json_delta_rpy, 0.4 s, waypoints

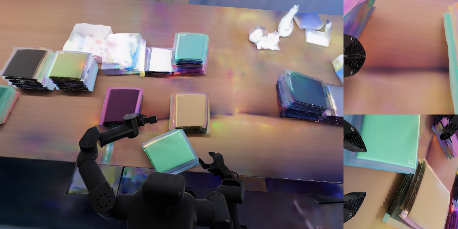R 318 -236 161, 62 42 -66, 57 -82 1, 70. L 607 208 74, 54 -6 -84, -84 -17 -52, 0. Camera 17 -22 1331, 45 2 -89, 7 -100 1

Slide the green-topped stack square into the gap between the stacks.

{"right": {"position": {"x": -59.0, "y": 93.0, "z": -32.6}, "rotation": {"roll": -1.7, "pitch": 8.0, "yaw": 18.8}, "grip": 0.32}, "left": {"position": {"x": -67.9, "y": -53.5, "z": 22.6}, "rotation": {"roll": -13.8, "pitch": 8.9, "yaw": -20.1}}}
